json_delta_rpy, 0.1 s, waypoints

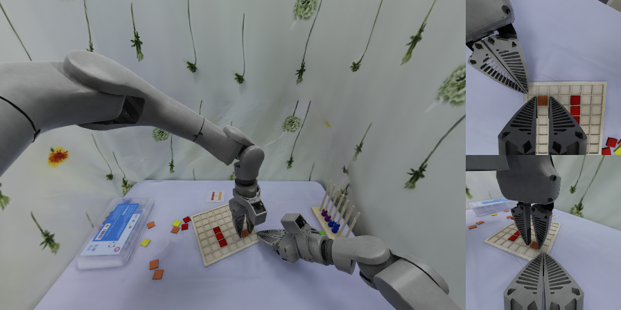R 274 -70 21, 57 60 -57, 73 -69 1, 0. L 288 -15 22, -1 0 -100, -41 91 0, 30. Base. Camera -119 25 590, 86 0 -50, 0 -100 -1

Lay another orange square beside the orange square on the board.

{"right": {"rotation": {"roll": 0.0, "pitch": 0.5, "yaw": -0.1}}, "left": {"position": {"x": -0.7, "y": 1.7, "z": 3.4}, "rotation": {"roll": 0.2, "pitch": -0.5, "yaw": -0.3}, "grip": 0.26}, "base": {"forward": 0.0, "left": 0.1, "turn_left": 0.0}}
